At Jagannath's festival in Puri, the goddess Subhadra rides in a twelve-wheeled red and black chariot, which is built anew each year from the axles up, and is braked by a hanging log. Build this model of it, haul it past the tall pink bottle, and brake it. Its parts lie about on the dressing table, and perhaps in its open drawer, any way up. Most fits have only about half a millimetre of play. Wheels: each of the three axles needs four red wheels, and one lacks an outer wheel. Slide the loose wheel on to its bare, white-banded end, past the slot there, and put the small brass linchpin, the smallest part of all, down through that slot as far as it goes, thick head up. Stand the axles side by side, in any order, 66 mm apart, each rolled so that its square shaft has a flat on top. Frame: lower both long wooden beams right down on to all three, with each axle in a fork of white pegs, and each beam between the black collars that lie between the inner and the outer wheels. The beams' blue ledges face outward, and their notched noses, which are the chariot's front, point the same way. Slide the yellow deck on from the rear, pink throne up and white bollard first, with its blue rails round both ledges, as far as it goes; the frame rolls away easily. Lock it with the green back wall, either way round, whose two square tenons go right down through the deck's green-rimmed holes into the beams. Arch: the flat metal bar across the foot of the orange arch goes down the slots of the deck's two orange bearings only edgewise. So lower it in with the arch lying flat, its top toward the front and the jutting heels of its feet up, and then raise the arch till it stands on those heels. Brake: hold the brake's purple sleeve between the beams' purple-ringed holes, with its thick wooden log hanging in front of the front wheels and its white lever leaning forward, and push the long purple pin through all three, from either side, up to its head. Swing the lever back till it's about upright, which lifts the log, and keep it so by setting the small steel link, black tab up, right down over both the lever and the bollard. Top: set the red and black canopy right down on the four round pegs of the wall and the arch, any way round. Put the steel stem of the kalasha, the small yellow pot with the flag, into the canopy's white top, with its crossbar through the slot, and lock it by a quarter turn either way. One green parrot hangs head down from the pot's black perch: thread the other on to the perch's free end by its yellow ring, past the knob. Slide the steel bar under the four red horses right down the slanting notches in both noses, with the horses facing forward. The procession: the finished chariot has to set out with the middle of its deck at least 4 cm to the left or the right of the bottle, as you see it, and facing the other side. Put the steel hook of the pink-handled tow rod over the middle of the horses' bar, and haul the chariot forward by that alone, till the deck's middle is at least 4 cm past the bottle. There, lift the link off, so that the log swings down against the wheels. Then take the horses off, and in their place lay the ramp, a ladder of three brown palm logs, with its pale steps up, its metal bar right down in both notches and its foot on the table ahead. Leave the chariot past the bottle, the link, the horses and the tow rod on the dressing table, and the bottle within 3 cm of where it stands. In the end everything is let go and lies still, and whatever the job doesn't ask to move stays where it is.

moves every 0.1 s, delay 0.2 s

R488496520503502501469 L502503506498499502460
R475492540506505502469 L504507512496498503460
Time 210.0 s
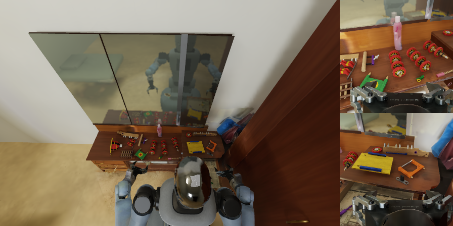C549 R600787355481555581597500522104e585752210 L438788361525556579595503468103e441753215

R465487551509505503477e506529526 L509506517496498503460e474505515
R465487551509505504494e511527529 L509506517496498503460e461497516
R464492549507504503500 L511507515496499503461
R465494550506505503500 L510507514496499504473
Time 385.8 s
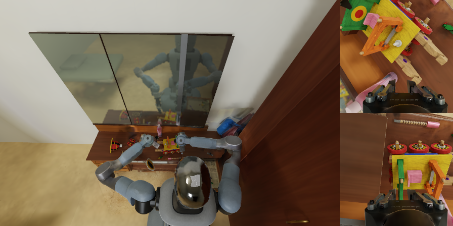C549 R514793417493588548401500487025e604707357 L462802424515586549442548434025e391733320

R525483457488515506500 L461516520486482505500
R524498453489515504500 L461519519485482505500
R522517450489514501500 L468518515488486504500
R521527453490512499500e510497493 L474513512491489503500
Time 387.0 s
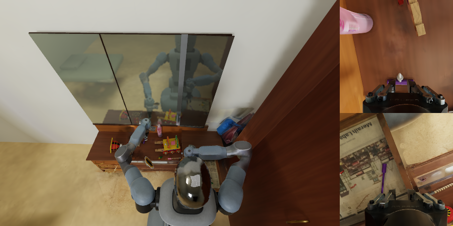C549 R538813366508599512409502541025e618711349 L431820437488599506484504401025e415731348

R508519481496505499500 L495500501e502487506
R507516486497504499500 L495497503
R506511492498503499500e497497502 L497498501
R505507494e496494504
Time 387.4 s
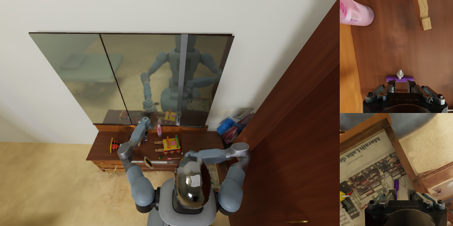C549 R542823356511599504413507548025e618714349 L429821438487599502488500401025e418729351

R503501500
Le498494501
Le498494501
L498499501
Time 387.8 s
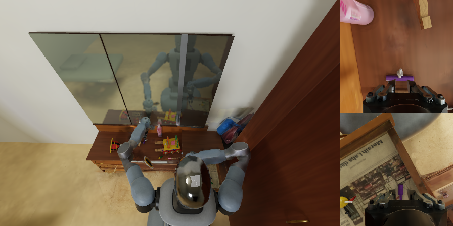C549 R544825354512599503414509550025e618714349 L429821438487599501488500401025e418728351

hold
hold
hold
hold
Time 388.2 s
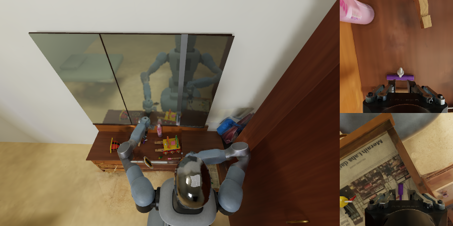C549 R544825354512599503414509550025e618714349 L428820438486599502487500401025e418727352

hold
hold
hold
R501509500 L499507501
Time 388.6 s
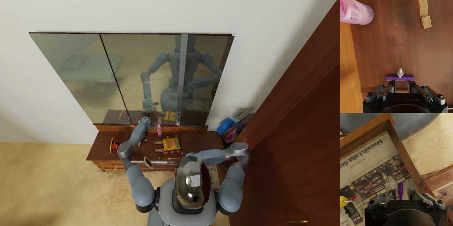C549 R544825354512599503414509550025e617714349 L428821438487599502487500401025e418727352

R502517499500500499500 L499515501
R503521499 L499520499
R502520500 L498521498
R502513501 L497518498
R501507500 L496517498e503502501
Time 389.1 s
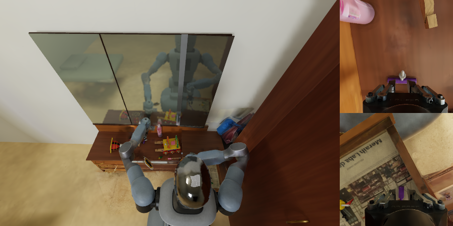C549 R544831354512599503414509550025e616716349 L428826439487599502487501401025e420729352

R500503501 L497513498e501499501
R500502501 L496507498
R500501501500500500474 L498501500501500501475
R499501500500500500474 L500501500501500500475
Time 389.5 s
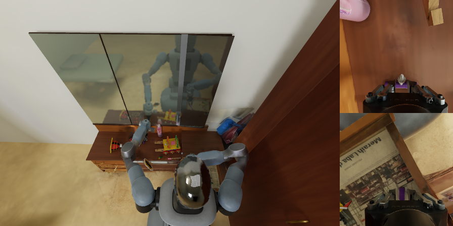C549 R545833354513599503414510550025e616718349 L428831438487599502488500401025e422730353

R499501500500500500484 L500501499500501500485
R500501500500500500488 L500501499500501500485
R500501500500500500488 L499501499500500500485
R500501500500500500488
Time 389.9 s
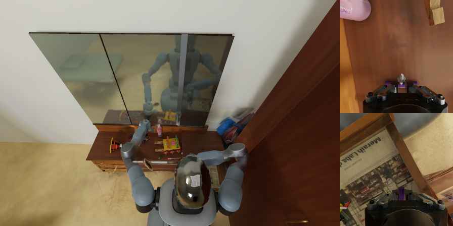C549 R545833354513599503414510550013e616718349 L427831439486599503488501401016e421730353

R498493496 L499491499
R496485491 L499481499
R495483489 L500483502
R496488491 L502491504
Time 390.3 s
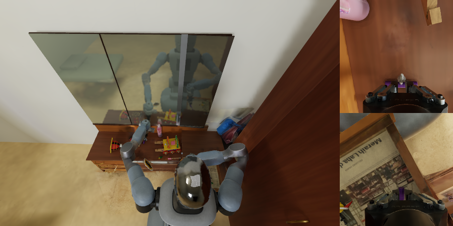C549 R545832353513599502414510550013e616718349 L427830438486599502488500401016e421730352

R498492493 L502498501
R498493494 Le501492503
R498494495 Le500491503
R499494495 L498497502
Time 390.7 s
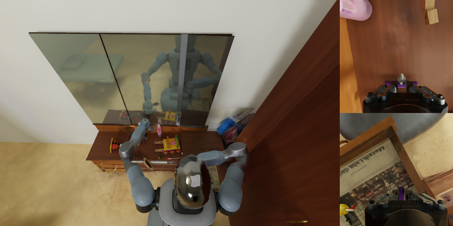C549 R543828349513599503414510550013e616716350 L427827438487599502488501401016e419728352

R499494496
R499494496
R499496497
R499498499
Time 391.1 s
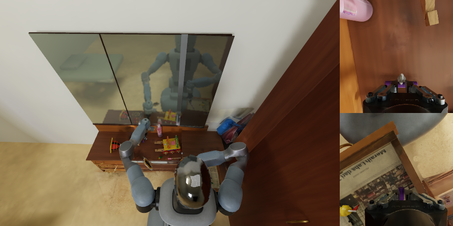C549 R543826347513599503414510550013e616715350 L427827439486599503487501401016e419726353

R500498500e498494502
Re498494502
hold
hold
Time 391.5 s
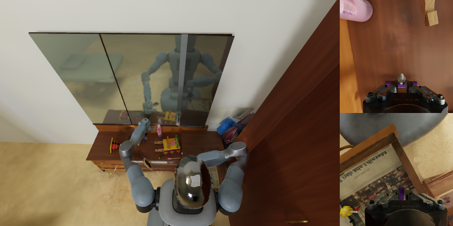C549 R543825347513599502414510550013e615714350 L427827439486599503487501401016e419726353

hold
R493479500506493500490 L507493492502494492490
R485458500513487501490 L513486484504488484490
R473451500514482504490 L513482481505486481490
R469457501512481505490 L519483480505487481490
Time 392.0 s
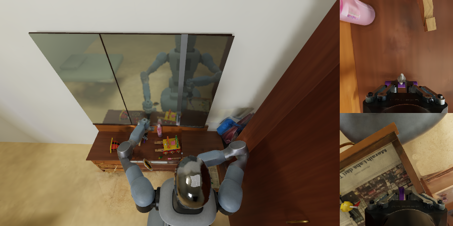C549 R541820348512599510411507546013e614711352 L429825437494600504494504400016e415726350

R459475511507483509490 L522485480505487481490
R451491516503483512490 L519487479505486481490
R451505521500486513490 L518490478505486481490
R452511522497487513490 L518493478506486481490
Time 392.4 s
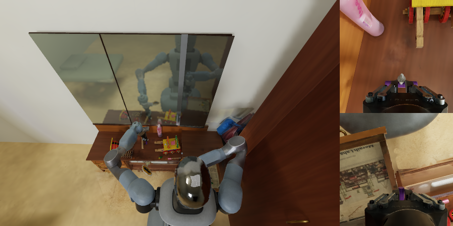C549 R526806350497597524403491521013e610703355 L436818430519597514518510402016e399726334

R454516523496489513490e502527496 L518497478505487481490
R455519525495490513490e499530497 L517500477504487481490
R456522523494490512490 L517502477505486481490
R456521526495490512490 L517504476505486482490
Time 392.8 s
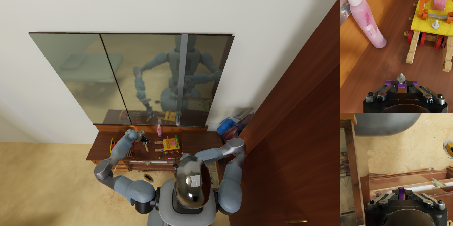C549 R505810357473595517404473502013e609710355 L443814423541587529541510410016e389729317

R464517521496492510490 L514506478503490485490
R473514518497495507490 L512506482502492488490
R479510513498496506490e491516500 L508503489502494491490
R483508511498496505490e493515499 L507503490502496493490
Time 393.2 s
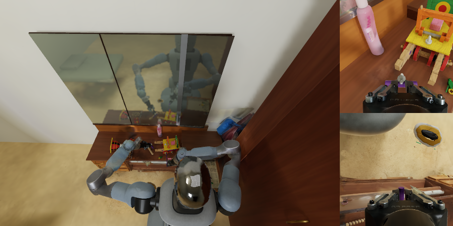C549 R488818365457590506410458492012e605718355 L449815416554573543559504419016e383729303

R490506507498498503490 L504501494502497496490
R493503506 L503501495500498497490
R497501502 L503499498
hold
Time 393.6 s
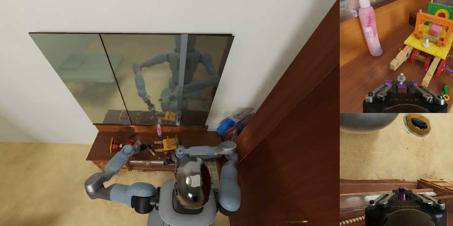C549 R482820368452588501413452489012e602723356 L451816413557567548564501423016e382729299

hold
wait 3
L503501500502499498490
L506503501503499497490
L514505500
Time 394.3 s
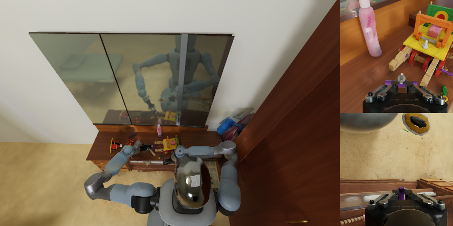C549 R481821368452588501413452489012e602723356 L452816413557565549565500424016e382729298

L521503502501500499490
L524501501501503498490
L523501501500506499490
L515501503500512499490
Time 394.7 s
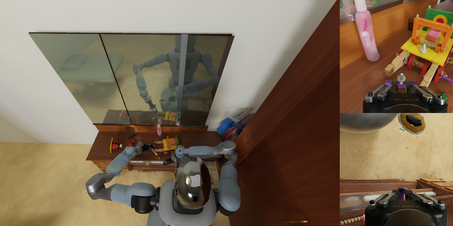C549 R481821368452588501413452489012e602723356 L458816413559562551565500424016e383732299

L509500503500516499490
L503502505501517500490
L504502505501517500490
L505502505500516500490
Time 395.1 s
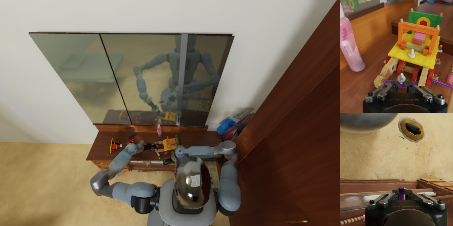C549 R481821368452588501413452489012e602723356 L465816413569561538549499413016e387736305

L504502505500516500490e519514527
L507502506501516499490e522515527
L508501507501513498490
L505501507500507498490
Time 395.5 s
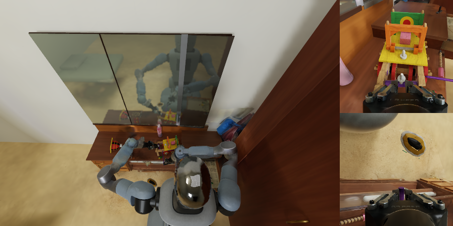C549 R481821368452588501413452489012e602723356 L468817413577560520525500403016e393740315

L503501505500502498490
L503502503
L505501502500500498490
L506501502500500497490
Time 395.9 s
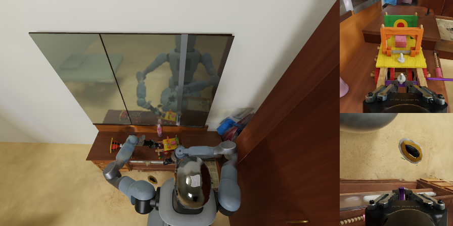C549 R481821368452588501413452489012e602723356 L471817415581558512515500401016e398743321

L506501502500500497490
L506502501500500497490
L503501501
hold
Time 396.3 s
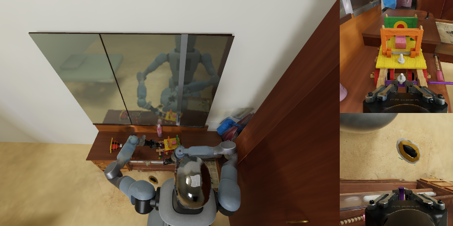C549 R481821368452588501413452489012e602723356 L474817415583554512514500401016e399745322

hold
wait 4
R503500501499498501490 L503500500
R507500503 L506500501500498500490
R511501507499499499490 L509500501
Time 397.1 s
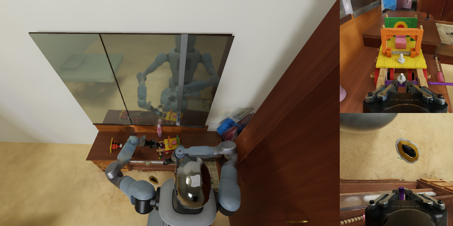C549 R481820368451587500413452488012e602723356 L474817415584553512515500401016e400745323

R510500505 L510500499
R506499504 L506500499
R503500501 L503501499
hold
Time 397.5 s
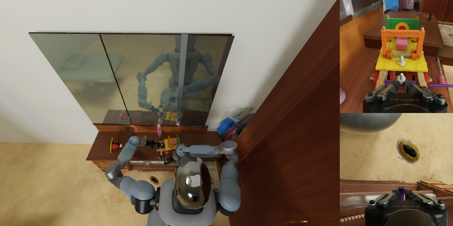C549 R484820369451587498413452487012e604722355 L477817416583553514517500401016e400746322

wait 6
R500501501
R500500502 L501501500
R500500503
R499500503
R499500505
R498500506
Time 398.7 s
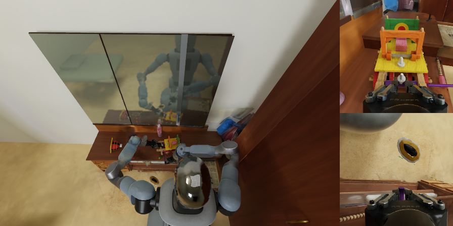C549 R485821370452588499413452487012e604722355 L478818416584553514516500401016e400746322

R498499506
R497499506
R497499507
R498499507
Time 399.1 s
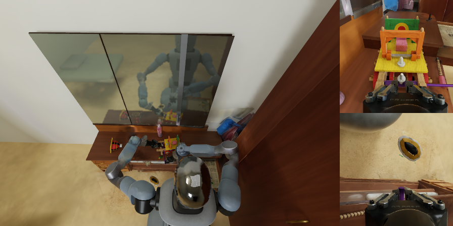C549 R485821372452588498413452487012e603722355 L477818416583553514516500401016e400746322

R499498509
R499498511
R499498512
R499500510
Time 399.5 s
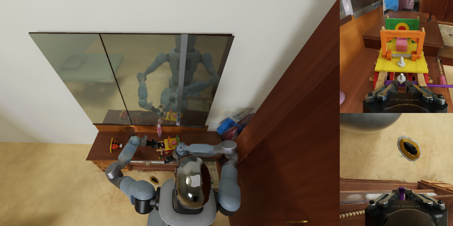C549 R484821373452587497413452487012e602722356 L477818416583553514517500401016e400746322

R499500508
R499499507
R499499507
R499499508
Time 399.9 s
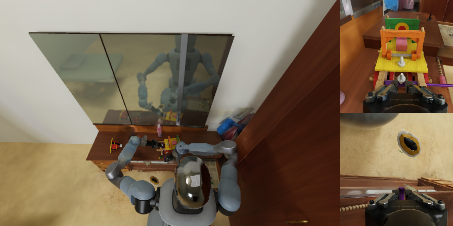C549 R484821376452588498413452487012e602721356 L477818416583553514516500401016e400746322

R499499508
R498499510
R498499512e498505500
R499498513e499505499
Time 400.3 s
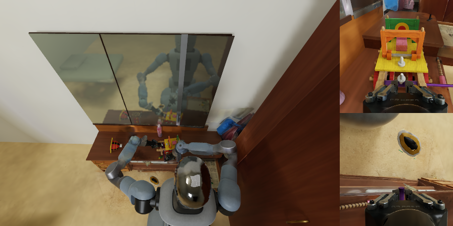C549 R483821377452588497413452487012e601722357 L477818416583553514517500401016e400746322

R499499511
R499500509
R499500509
R499500509
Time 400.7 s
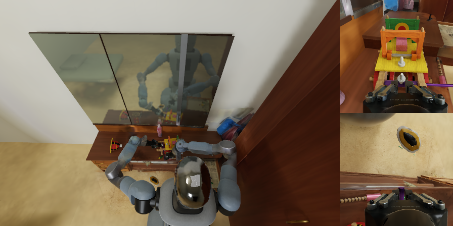C549 R483820380452587498413452487012e600723357 L477818416583553514516500401016e400746322

R499500510
R499499512
R499499514
R500500500500500500490 L500500500
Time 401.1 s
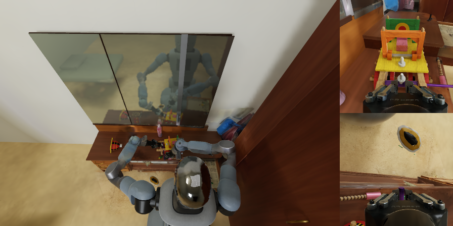C549 R483821381452588497413452487012e599723357 L477817416583553514517500401016e400746322

R500500500 L500500500
hold
R499500502
R500500502
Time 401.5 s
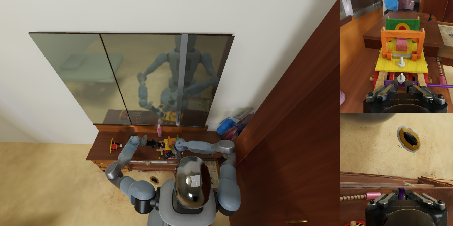C549 R482821381452588496413452487012e599723357 L477817416583553514516500401016e400746323

R500499503499500500490
R500498503498500500490
R500498503497500499490
R500498503497500499490
R500499505
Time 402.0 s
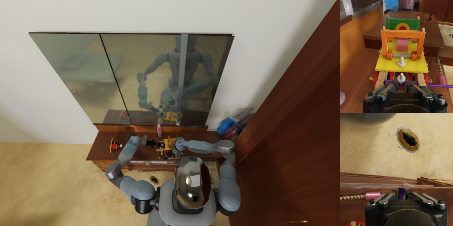C549 R482821382452587494413452488012e598723357 L477818416583553514516500401016e401746323

R500500505500501499490
R500500507
R500499508501500498490
R500499510
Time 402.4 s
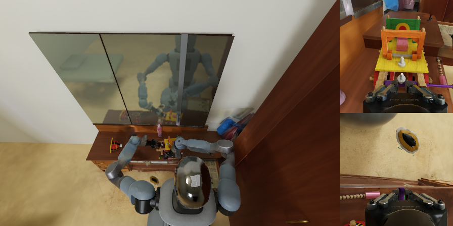C549 R482821382453588492413452489012e596722358 L477818416583553514516500401016e401746323

R500499512501501498490
R500499512
R501498513501501498490
R501498515501501498490 L501500498
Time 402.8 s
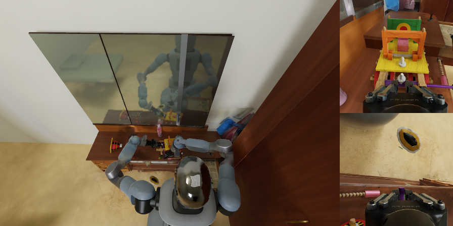C549 R481821383455589492412454488012e594722359 L477817417583553514517500401016e401746323

R501498516502501498490 L501500498
R502498517502502498490 L501501497
R500500500500500500490 L502501496
R500500500 L502501496
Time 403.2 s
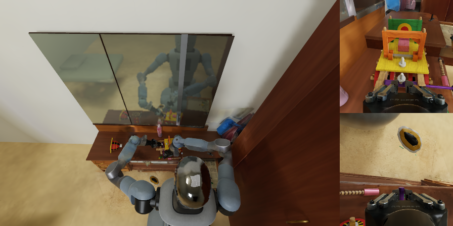C549 R481821384457590491411456488012e592722360 L477817418583553515517501402016e401746323

L502501496
L502501496
L502501496
L501501498
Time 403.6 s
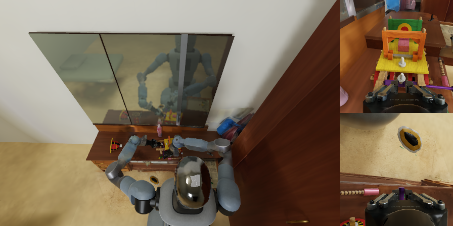C549 R481821384457590491411456487012e592722360 L477817417583553515517500402016e401746323

L500500500
R500500502500500499514 L500501501
R500500501500500499509 L500501501499501500490
R500499501500500500507 L500501500498502500490
R500500497 L498501502498502500490
R499500497503502501500 L497501503
